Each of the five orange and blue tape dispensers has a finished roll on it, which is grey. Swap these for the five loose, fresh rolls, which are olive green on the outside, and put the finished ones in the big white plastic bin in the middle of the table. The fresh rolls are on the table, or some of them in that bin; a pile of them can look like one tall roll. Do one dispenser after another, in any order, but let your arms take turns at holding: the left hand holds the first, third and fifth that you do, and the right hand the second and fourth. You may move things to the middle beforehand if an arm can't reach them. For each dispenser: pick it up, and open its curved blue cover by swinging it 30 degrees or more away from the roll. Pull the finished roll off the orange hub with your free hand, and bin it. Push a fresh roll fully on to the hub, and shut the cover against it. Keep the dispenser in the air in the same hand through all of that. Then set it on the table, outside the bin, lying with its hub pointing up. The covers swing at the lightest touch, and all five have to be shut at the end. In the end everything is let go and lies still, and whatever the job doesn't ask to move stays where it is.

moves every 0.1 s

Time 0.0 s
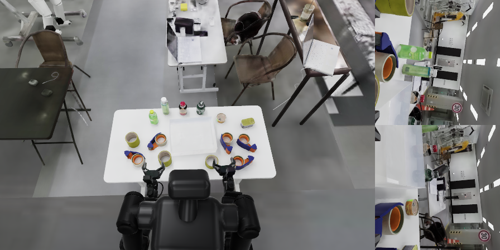C560 R549834381488509599599508512107e550796248 L436834377499495600599488501107e430795252

R503498494499501500460 L502501501497501501500
R505497489498503501460 L504502502494501501500
R509495480496505502466e515490476 L506501503490502502500e474493493
R511493473495506502486e520486470 L509503504487503503500e464491494
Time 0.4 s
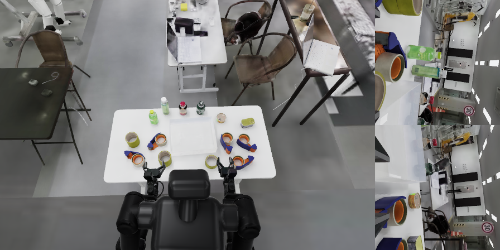C560 R552832376494512599599510505066e552793242 L437836378499508600599489501107e426794250

R511493470494506501500 L513501505486506504500
R513494470493507503500 L514501505485505504500
R520494478492507503500e520484476 L512500506484504504500e473494506
R526496485490507502500e530486483 L513500506484505504500e473496512
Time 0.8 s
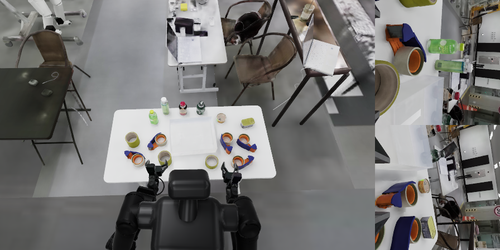C560 R560830366504524597599514493065e558787232 L442839380504533594600494497107e415791251

R528497494489505501500 L514498508485506504500
R533498498489506501500 L513498509485504503500
R537496502489507500500e530496504 L511497510486504504500
R537496503488507501500e535497509 L510496512486504504500
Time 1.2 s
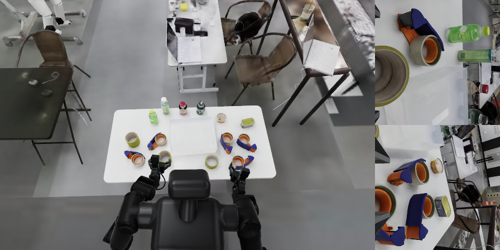C560 R573831365512542590597514480065e568785232 L448842381508556583600498491107e411792258

R535495506489506500500 L509496512487504503500
R537494506489507500500 L509495513488503503500
R537494506489507501500e520504520 L507496511491502503500
R538493508490507501500e522505524 L507493511495502501500e502503525
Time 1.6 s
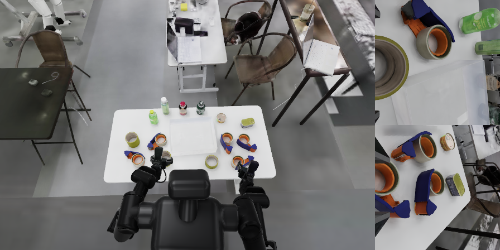C560 R585832366519557580595512470065e575786237 L451843384509569572599500487107e413795269

R534498512488506501500 L503496506e498500514
R530502515487506502500 L499498504
R524504521486505503500
R520508525485505504500
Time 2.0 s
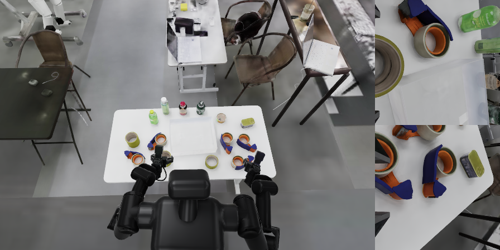C560 R597836370522576561591506459065e580791256 L451841386510570570599500487107e412795273

R517509529486505505500
R514508527487504505500
R509504521491503504500
R507503518494503503500e510494533
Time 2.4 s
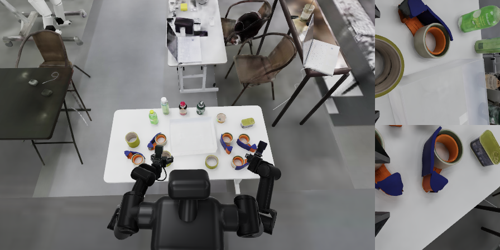C560 R601840379520587545589504454065e581793278 L451841386510570570599500487107e412795273

R505506514493502503500e513492527
R506506511493501502500 Le495498503
R504504510495501502500 Le494498503
R503503508496501501500
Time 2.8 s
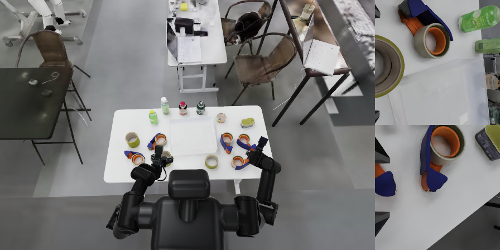C560 R603843382518591537587502452065e584791287 L451842386510570570599500486107e411795273

R503502507496501501500e512491513
R503502507496501502500e514489512
R506504506495501500500
R503503506496501501500
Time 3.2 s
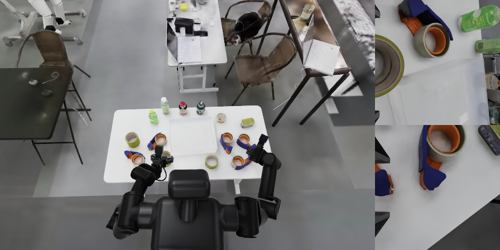C560 R604844384517594530587500450065e587788292 L451842386510570570599500486107e411795273

R500501505
R500499502e505497501
Re505498498
R502501499
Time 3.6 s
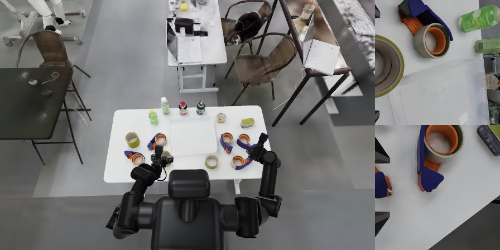C560 R604844385517594530587500450065e588787294 L451842386510570570599500486107e411795273

hold
hold
hold
hold
hold
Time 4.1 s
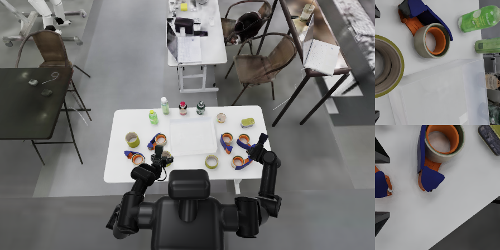C560 R604844385517594529587500450065e588787293 L451842386510570570599500487107e411795273

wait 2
R497502497
R493504495500499500500
R493511496
R495518499
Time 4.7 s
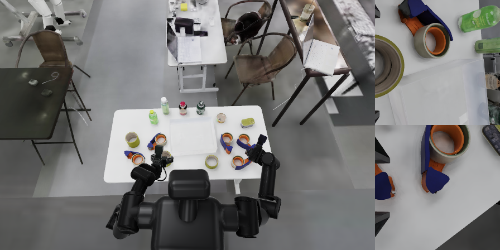C560 R603847384517594530587500450065e588787292 L451842386510570570599500487107e411795273

R498524500e504498497 L501507499
R500526501e505497499 L503514499
R503524500 L503522501
R501521501 L503525504
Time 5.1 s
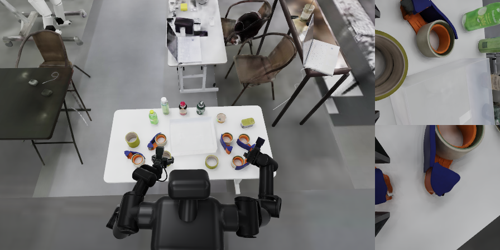C560 R602857384516594530587500451065e589787291 L452846386510570571599500487107e411795273

R501512502 L502518504
R501506502 L502510503
R501502502501500499460 L502504502500499500460
R501500502501500499460 L502501501499499500460
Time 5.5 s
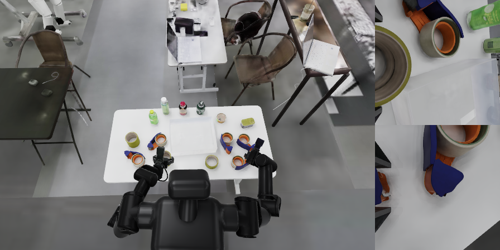C560 R603861385517594530587500450048e589787292 L452852387509571570599500487095e412795275

R500499501500499500460 L502500500500500500460
R500499500500499500460 L500500500500500500460
R500499500500500500460 L500500500500500500460
R500499501500500500460 L500500499500500500460
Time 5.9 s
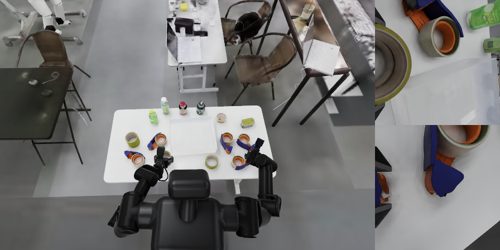C560 R603861385517594530587500451044e589787292 L452852387509571570599500487090e412795275

R500493501 L502496498
R500486501 L503492496500501500490
R500478502501499500490 L508487491500503499490e492497497
R499473502501498500490 L511486486500504500490e491496494
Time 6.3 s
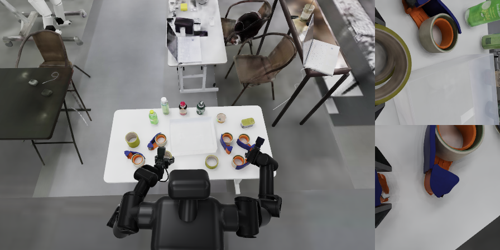C560 R602856384516594529588500452044e589787292 L454849386511571570599499486090e411795274

R498476501501493500490 L517489484500506501490
R497481501501489500490 L524492484500507500490
R495487500500485500490 L529496489500507500490
R491491499500481500490 L532498494500506500490
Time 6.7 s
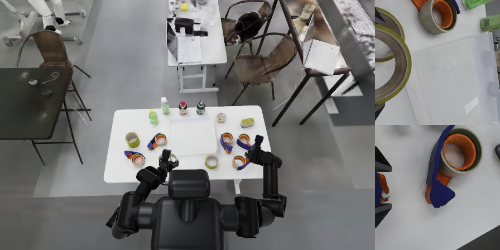C560 R599849384509594532595501469044e595783291 L465846380517571568597500476090e411795273

R493492500501480499490 L535497498501506500490
R492493499500480498490 L536498500501507500490
R492493498500481498490e527474501 L536499500500507499490
R491493499500480499490e527472501 L536498501500507499490
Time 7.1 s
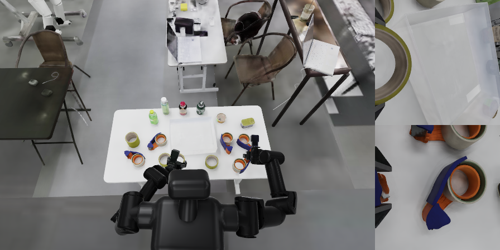C560 R595846383500594534600501497044e604775291 L479846379523571566594500467090e416796278

R494494498500480498490 L536498501500507500490
R492493499500480499490 L536498501501507500490
R491493499500480499490 L536497501501507500490
R492493500501480499490 L536498501500507500490
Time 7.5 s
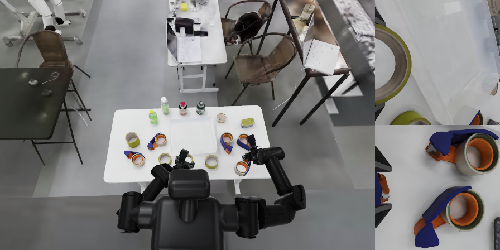C560 R592844382490594533597501526044e611766292 L493846379529571564591500458090e421798284

R491493500501480499490 L536497501500507499490e510500521
R492493498500481499490 L536497501501506499490e509499522
R490493499500481499490 L535497502501506500490
R491493499500480499490 L536498501501507500490
